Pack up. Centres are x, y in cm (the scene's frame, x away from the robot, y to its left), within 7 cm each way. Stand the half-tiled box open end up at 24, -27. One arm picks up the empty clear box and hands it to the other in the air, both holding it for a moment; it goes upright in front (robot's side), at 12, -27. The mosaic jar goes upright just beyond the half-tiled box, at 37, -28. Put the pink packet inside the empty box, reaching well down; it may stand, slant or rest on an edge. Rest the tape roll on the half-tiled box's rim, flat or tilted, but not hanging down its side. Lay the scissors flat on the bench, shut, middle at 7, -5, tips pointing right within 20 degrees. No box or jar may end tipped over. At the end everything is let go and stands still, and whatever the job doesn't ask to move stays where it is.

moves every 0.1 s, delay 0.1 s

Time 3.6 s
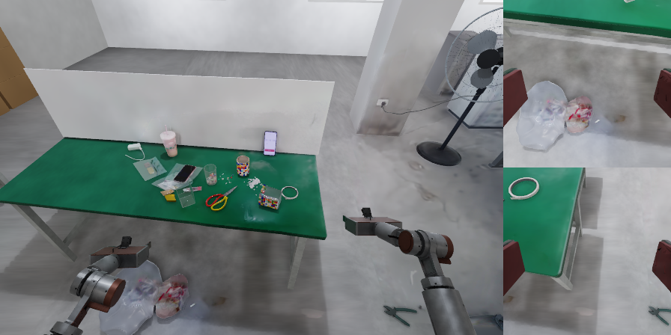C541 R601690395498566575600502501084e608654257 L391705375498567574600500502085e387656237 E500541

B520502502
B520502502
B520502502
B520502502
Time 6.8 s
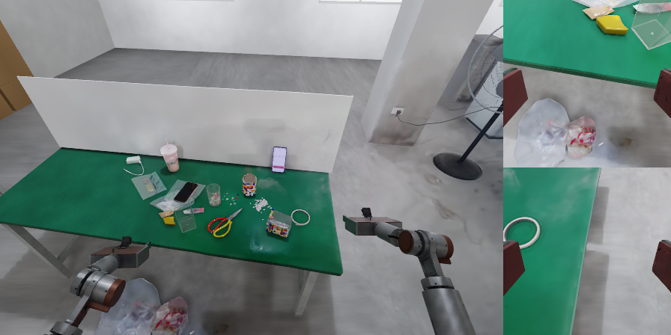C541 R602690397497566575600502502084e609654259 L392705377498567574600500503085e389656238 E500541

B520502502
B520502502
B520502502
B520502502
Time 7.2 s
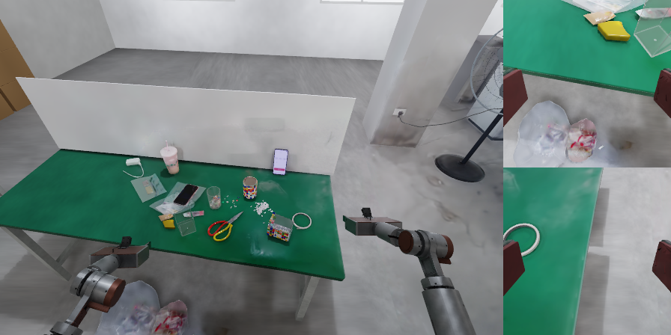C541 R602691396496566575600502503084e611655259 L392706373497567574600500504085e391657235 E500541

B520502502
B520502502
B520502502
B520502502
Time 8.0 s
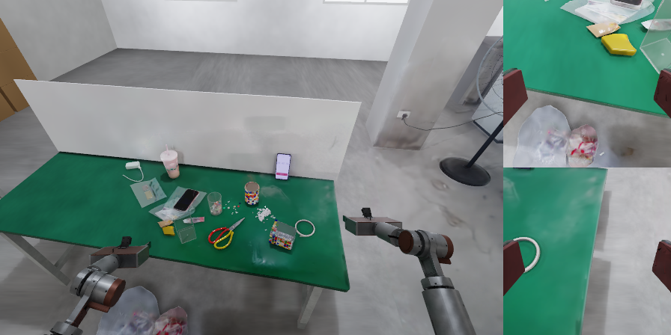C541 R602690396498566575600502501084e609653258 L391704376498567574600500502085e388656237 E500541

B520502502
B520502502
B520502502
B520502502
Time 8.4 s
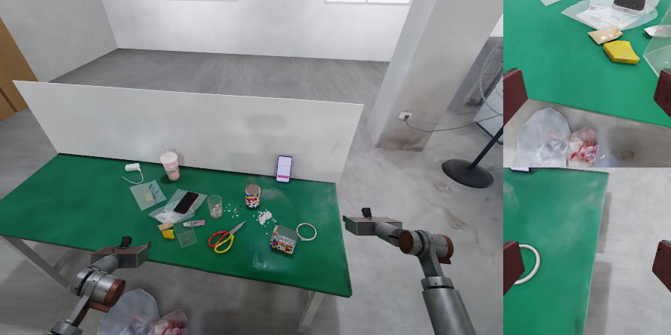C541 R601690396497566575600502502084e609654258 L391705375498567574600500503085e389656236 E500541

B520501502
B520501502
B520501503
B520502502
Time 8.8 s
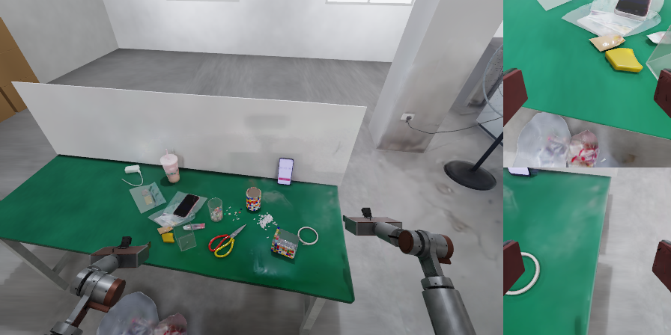C541 R600691397497566575600502502084e607654259 L390705377498567574600500503085e387657238 E500541

B520502502
B520502502
B520502502
B520502502
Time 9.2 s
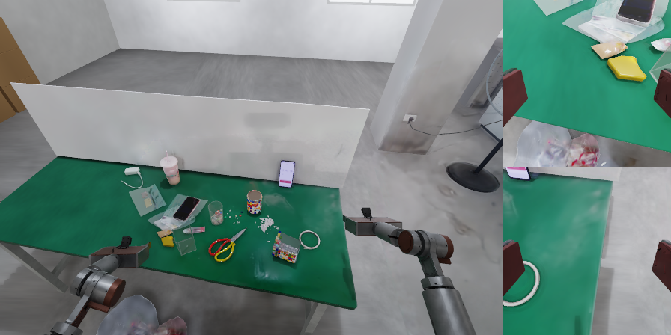C541 R605694397497566575600502502084e613657259 L395708376498567574600500503085e393660237 E500541

B520502502
B520502502
B520502502
B520502502
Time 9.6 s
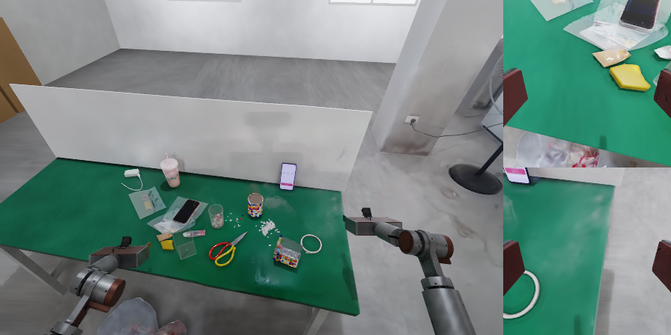C541 R602692396497566575600502502084e609655258 L392706376498567574600500503085e389658237 E500541

B520502502
B520502502
B520502502
B520502502
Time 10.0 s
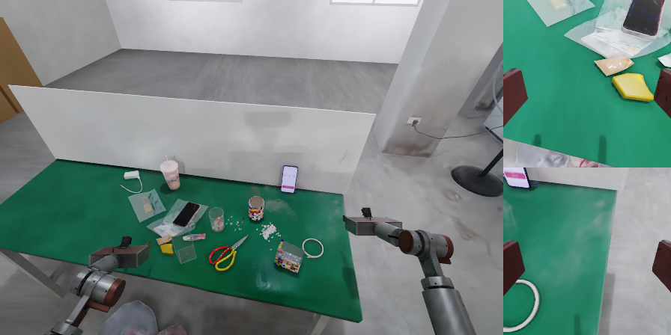C541 R597689393497566575600502502084e605653255 L387704372498567574600500503085e385655233 E500541

B520502502
B520501502
B520501502
B520501502
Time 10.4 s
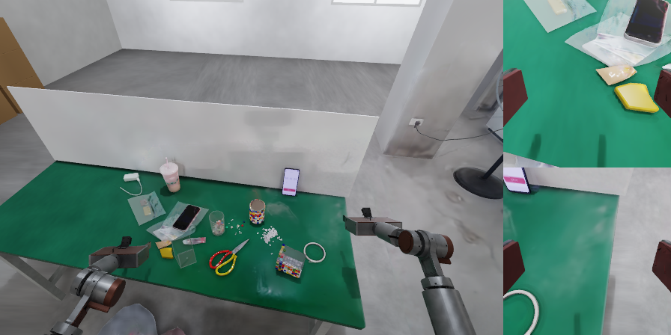C541 R599690397497566575600502502084e607653259 L389704375497567574600500504085e387656236 E500541

B520502502
B520502502
B520502502
B520502503
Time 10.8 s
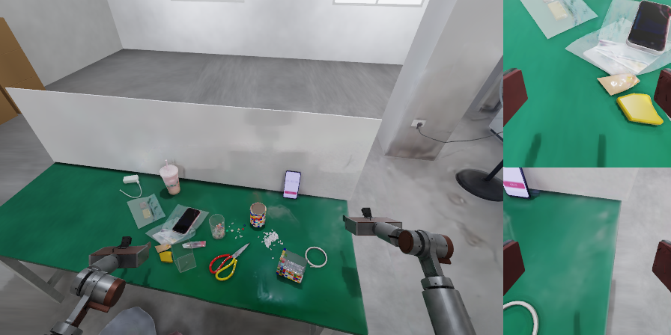C541 R604692395497566575600502502084e612655257 L394706374498567574600500503085e392658235 E500541

B520502502
B520502502
B520502502
B520502502
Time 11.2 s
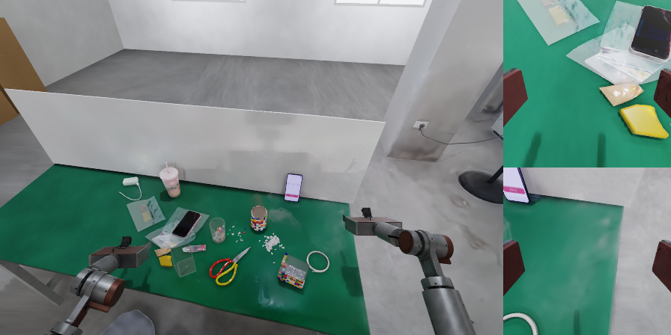C541 R603691395498566575600502501084e610654257 L393705376498567574600500502085e389657237 E500541

B520502502
B520502502
B520502502
B520502502
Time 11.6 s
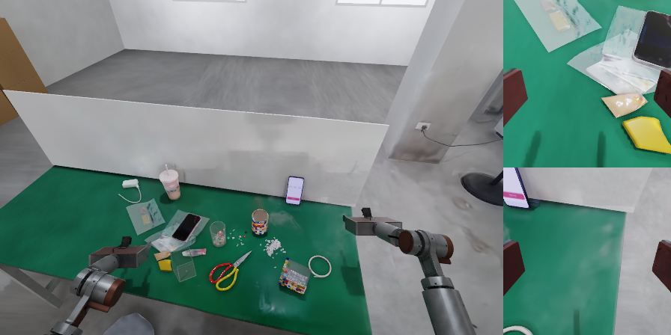C542 R601692394497566575600502502084e608656256 L391707374498567574600500503085e388658235 E500541

B520502502
B520501502
B520501502
B520501502
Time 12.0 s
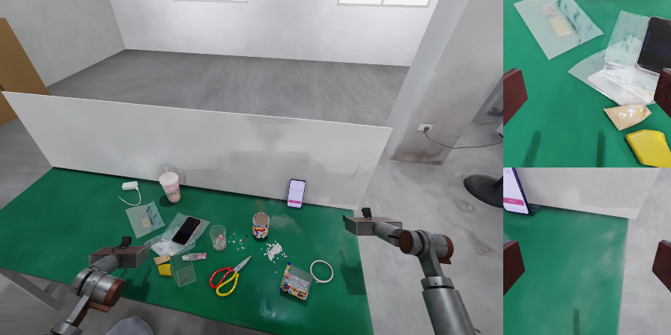C541 R602694394497566575600502502084e611657256 L392708372497567574600500503085e391659233 E500541

B520502502
B520502502
B520502503
B520502502
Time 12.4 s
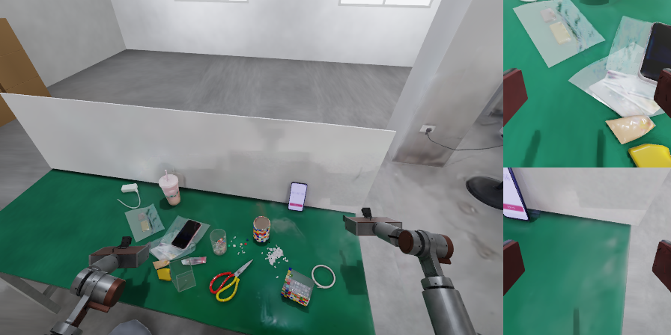C541 R602695393498566575600502501084e609658255 L392709373498567574600500503085e389661235 E500541

B520502502
B520502502
B520502502
B520502502
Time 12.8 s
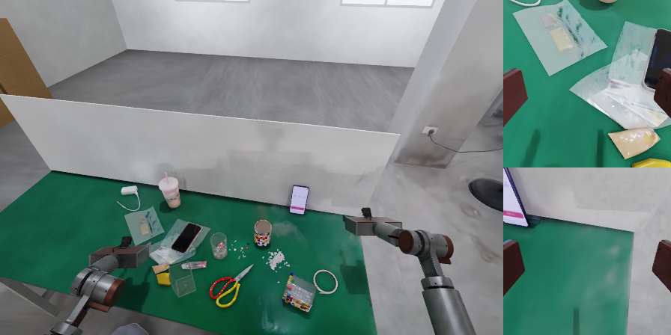C541 R605691395498566575600502501084e611655257 L394706376498567574600500502085e391657237 E500541

B520502502
B520502502
B520502502
B520502502
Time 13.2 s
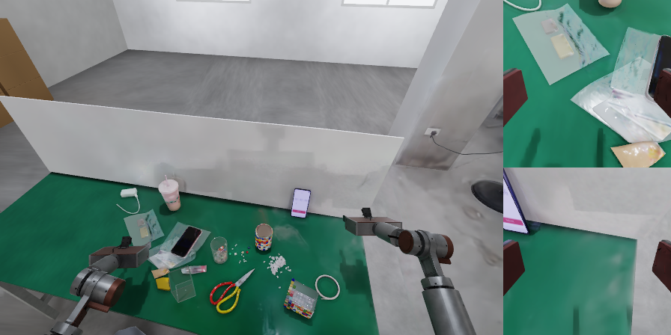C541 R601691392498566575600502501084e607654254 L390705373498567574600500502085e387657235 E500541

B520501502
B515501502
B510501501
B505501501
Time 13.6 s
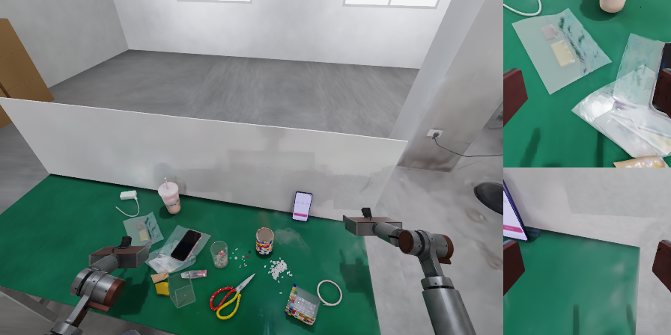C541 R601693397497566575600502502084e610656259 L391707376498567574600500503085e389659237 E500541

hold
hold
hold
R473509499497496500500e490500504
R406528495491487501500e466500515
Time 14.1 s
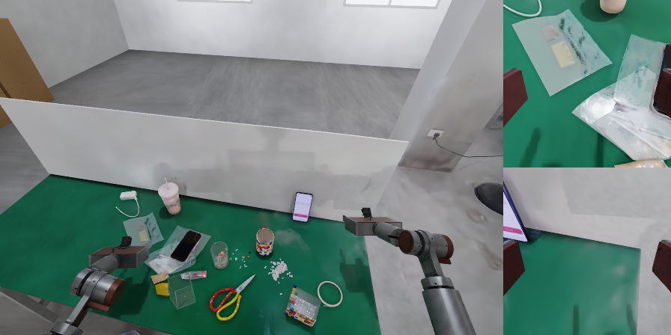C541 R600693397496567574600502503084e608655260 L392706374497567574600500504085e391658235 E500541

R338537485487476500500e441496526
R390520489492483499500e459496517
R389511481493482497500e457492518
R363512468492476494500e447487521
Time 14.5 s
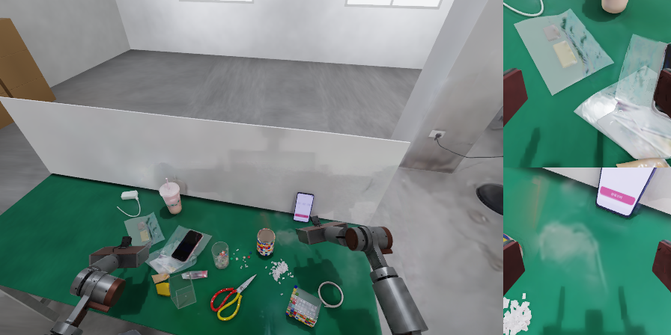C541 R551705391480577560596503529084e592654267 L392706374497567574600500504085e391658235 E500541

R394503473496480495500e458488515
R458498489499492498500e482495505
R493499498
hold
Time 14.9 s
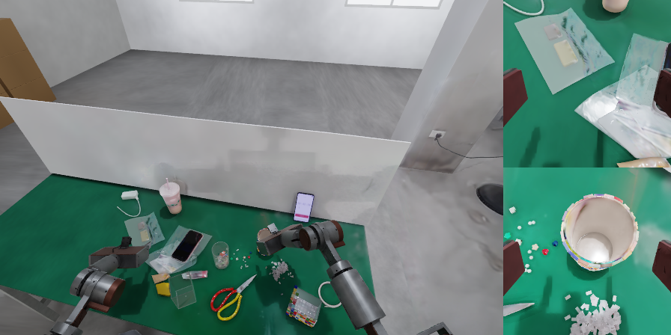C541 R516706382471581550587500549084e578650272 L391707374497567574600500504085e391658235 E500541

hold
hold
R502506503
R503511506
R503512507
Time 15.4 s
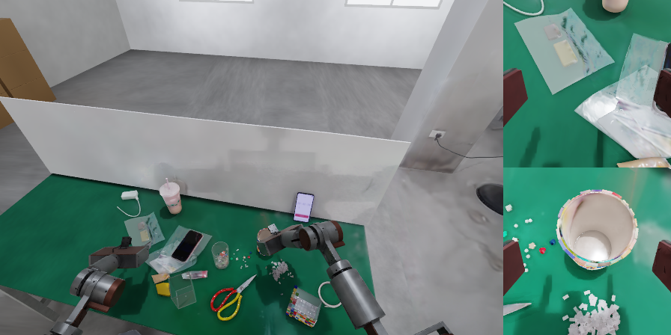C541 R517709382472582550587500549084e578650272 L391707374497567574600500504085e391658235 E500541

R502508505
R499507505
R497510506e504497510
R496511507e504497511
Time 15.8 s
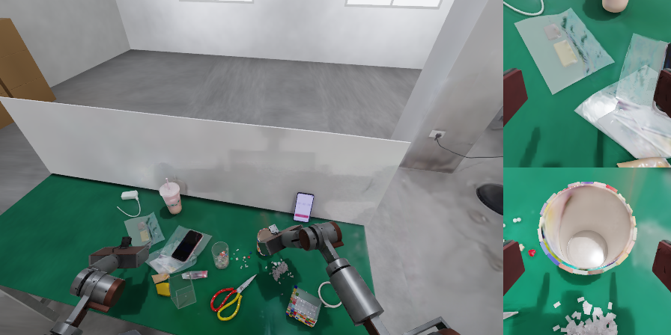C541 R517712385472582550588500548084e578649274 L391707374497567574600500504085e391658235 E500541

R497511508
R497510507
R496509506
R496510507
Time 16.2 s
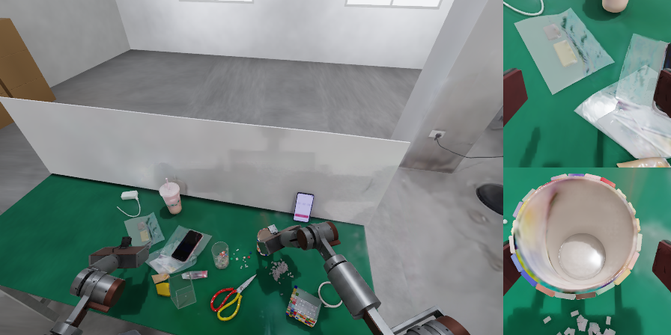C541 R518718388473582550588500548084e579648279 L391707374497567574600500504085e391658235 E500541

R497509506
R497508506
R497508505
R498507505
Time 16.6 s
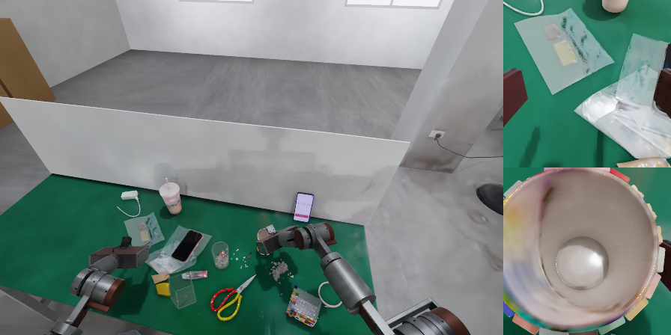C541 R516721390472582550588501548085e577646282 L391707374497567574600500504085e391658235 E500541

R499504503e504498508
R499501502500500500460e505499505
R501500501501500499460
R501501500500500499460
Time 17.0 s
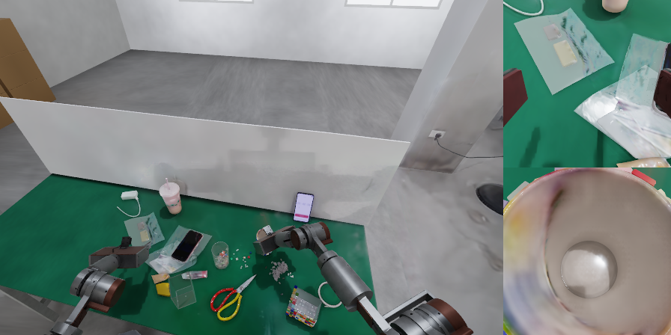C541 R513723391472582550587500549072e577645284 L391707374497567574600500504085e391658235 E500541

R500500500500500500460
R499499501500500500460
R501495500
R500488500
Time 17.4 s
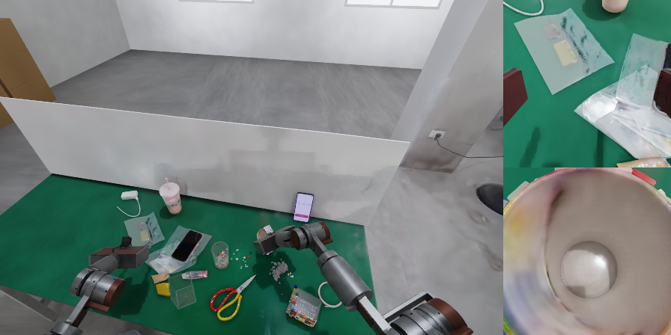C541 R514722391472582550587500549072e577645284 L391707374497567574600500504085e391658235 E500541

R500487500
R501487500
R500486500
R500493500
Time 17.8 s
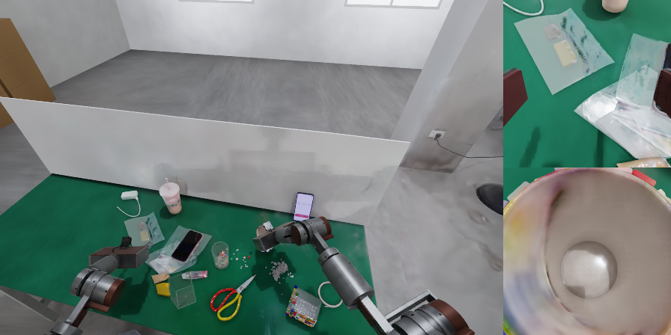C541 R513716391472582550587499549072e578645284 L391707374497567574600500504085e391658235 E500541

Re506501502
Re506501502
hold
hold
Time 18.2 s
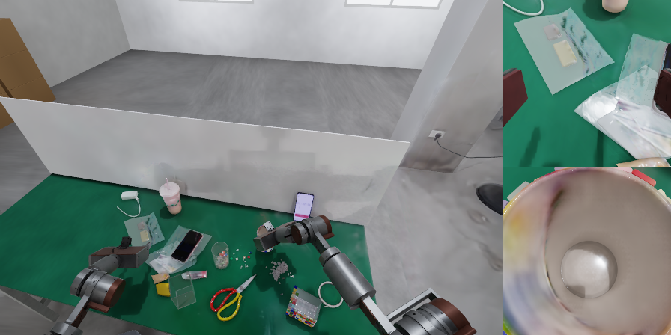C541 R514716391473582550587499549072e581646284 L391707374497567574600500504085e391658235 E500541

hold
R523503504500505501490e511504497
R582510514498517501490e535511492
R647514519498529501490e559514485
R600509510499519500490e540509488
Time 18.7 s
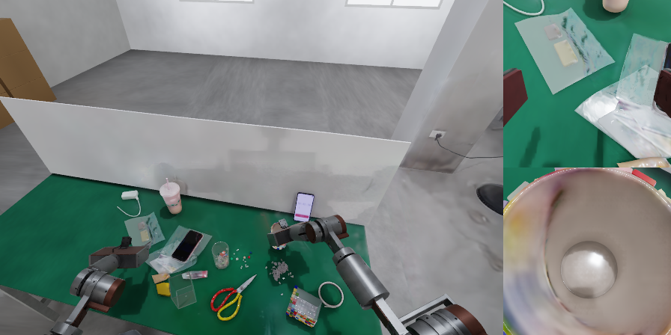C541 R546718397483582555596502526072e591648281 L391707374497567574600500504085e391658235 E500541

R613505503500520498490e544507485
R644496502502527499490e556506480
R618495497501521497490e545503483
R550497497500508498490e519500493
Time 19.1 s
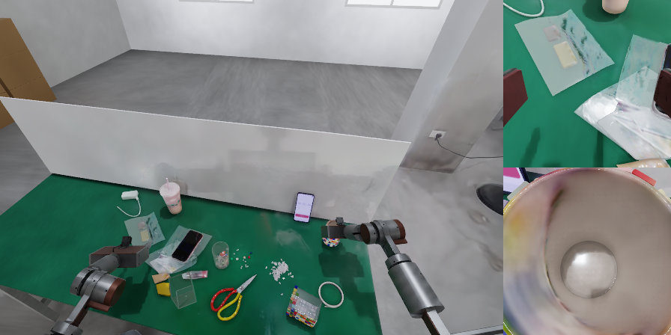C541 R592718399501582557600500498072e609651276 L392706375497567574600500504085e391658236 E500541

R508500499
hold
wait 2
R500506500
R500512500
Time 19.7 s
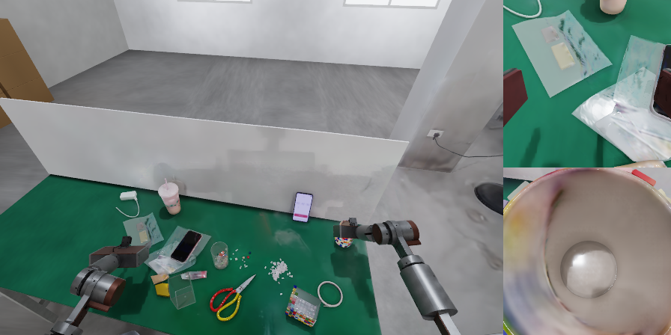C541 R599718398504582557600499493072e613651274 L392706374497567574600500504085e391658235 E500541

R500512500
R499508500
R499506500
R499503500500500500514
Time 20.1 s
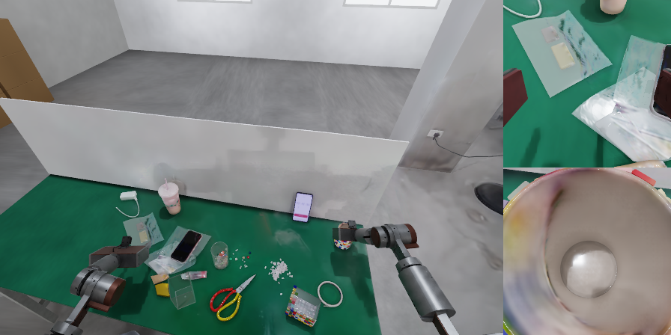C541 R599722398504582557600499493072e612651274 L392706374497567574600500504085e391658235 E500541

R500501500500500500513
R500501500500500500508
hold
hold
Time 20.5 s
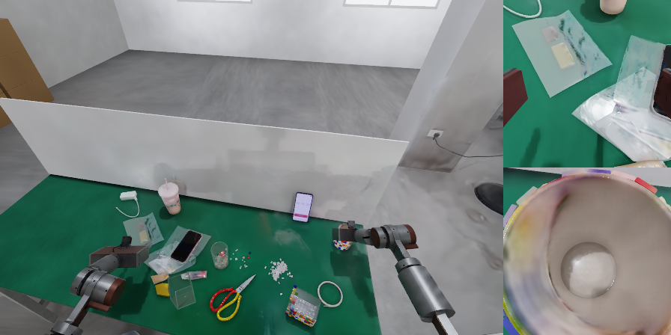C541 R599722398504582558600499494085e612651274 L392706374497567574600500504085e391658235 E500541

hold
R499495498
R499489496
R500487496
R500488496
R499487496
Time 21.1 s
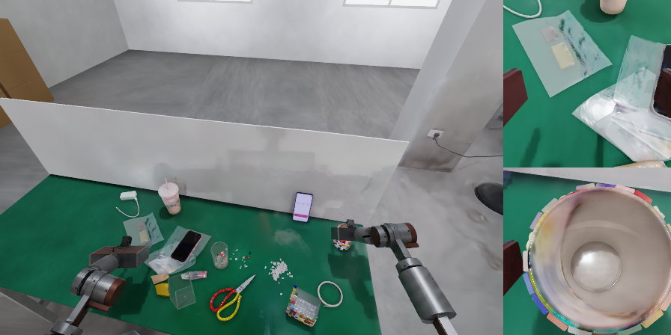C541 R596718397503582558600500495084e612651273 L392706374497567574600500504085e391658235 E500541

R500491497
R500492497
R499489496
R499487496
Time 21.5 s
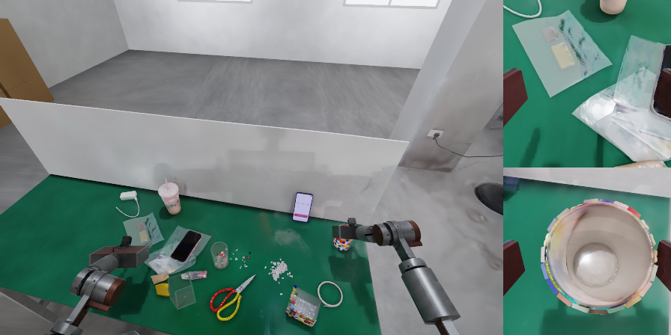C541 R596713395503582558600500495084e613652271 L392706374497567574600500504085e391658235 E500541

R500487496
R500487496
R500492497
R500497498
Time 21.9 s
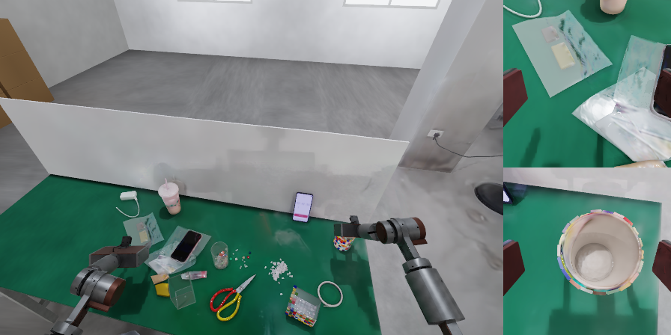C541 R596708394503582558600500495084e614652270 L392706374497567574600500504085e391658235 E500541

hold
hold
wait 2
R495500497499498499500e499500501
R483501487495492497500e495501502
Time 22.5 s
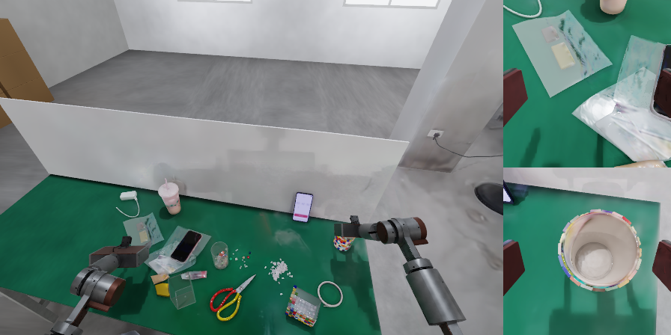C541 R596707393503582557600500495084e613652270 L392706374497567574600500504085e391658235 E500541

R469500475489485494500e490501503
R459497464486480492500e487501505
R455494457485477492500e485501504
R457492453485476492500e485501504
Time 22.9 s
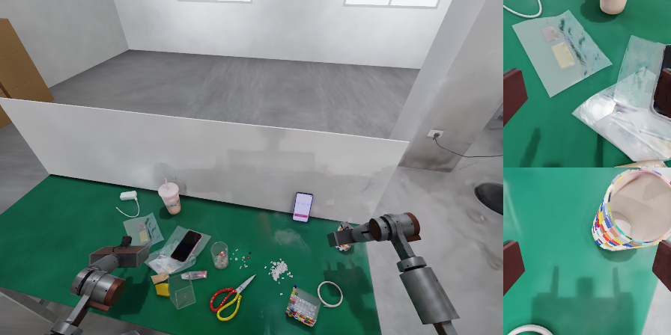C541 R583707377500592540596489524084e610652271 L392706374497567574600500504085e391658235 E500541

R465490456487478493500e486500504
R473490464489481494500e488500504
R484494479493489497500e493500503
R493497492498496499500e497500501
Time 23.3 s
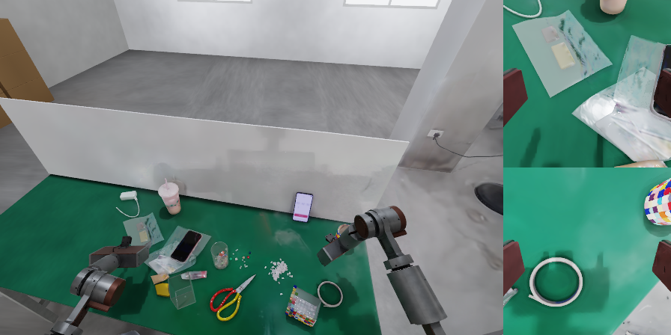C541 R571703362500597525585487551084e606653272 L392706374497567574600500504085e391658235 E500541

R498499499
hold
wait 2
R490506491497495498500e493500501
R466518468488483494500e477500503
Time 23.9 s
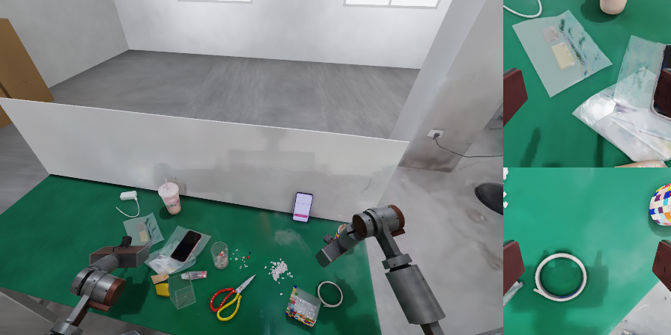C541 R570703361500597524584487553084e603652273 L392706374497567574600500504085e391658235 E500541

R443526444480471490500e459498505
R438521434479466488500e452497504
R449512439481468489500e456495502
R467504460487478492500e469495502
